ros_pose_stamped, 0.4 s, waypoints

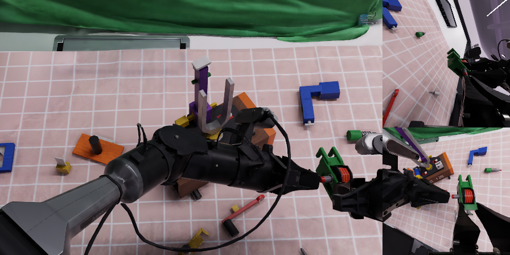R 288 -212 175, 47 33 -82, 21 -94 -26, 32. L 305 -153 177, 3 -93 -36, -47 -33 82, 0. Camera -1 14 861, 49 1 -87, 3 -100 0
right_pose: {position: {x: 0.2882, y: -0.2124, z: 0.1755}, orientation: {x: -0.951, y: -0.068, z: -0.259, w: 0.154}}
right_gripper: {position: 0.0319}
left_pose: {position: {x: 0.3052, y: -0.1534, z: 0.1770}, orientation: {x: 0.803, y: -0.193, z: 0.148, w: 0.545}}
left_gripper: {position: 0.0000}

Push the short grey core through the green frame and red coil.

right_pose: {position: {x: 0.2883, y: -0.2124, z: 0.1755}, orientation: {x: -0.951, y: -0.068, z: -0.259, w: 0.154}}
right_gripper: {position: 0.0000}
left_pose: {position: {x: 0.3066, y: -0.1611, z: 0.1753}, orientation: {x: 0.803, y: -0.192, z: 0.148, w: 0.545}}
